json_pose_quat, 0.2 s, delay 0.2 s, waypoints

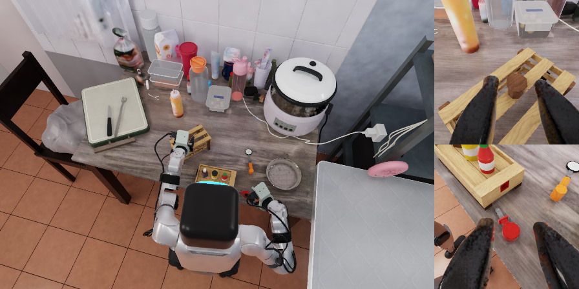R 236 -167 94, 64 52 -56, 63 -78 0, 36. L 468 132 146, 90 -14 -41, -16 -99 -1, 35. Camera -176 -20 1191, 51 1 -86, 6 -100 2
{"right": {"position": [0.236, -0.167, 0.094], "rotation": [0.155, -0.834, -0.294, -0.440], "gripper": 0.036}, "left": {"position": [0.468, 0.132, 0.146], "rotation": [0.040, 0.837, -0.067, 0.542], "gripper": 0.035}}

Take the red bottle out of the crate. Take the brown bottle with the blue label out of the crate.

{"right": {"position": [0.271, -0.118, 0.102], "rotation": [0.186, -0.806, -0.327, -0.457], "gripper": 0.032}, "left": {"position": [0.422, 0.118, 0.138], "rotation": [0.086, 0.839, -0.164, 0.512], "gripper": 0.037}}
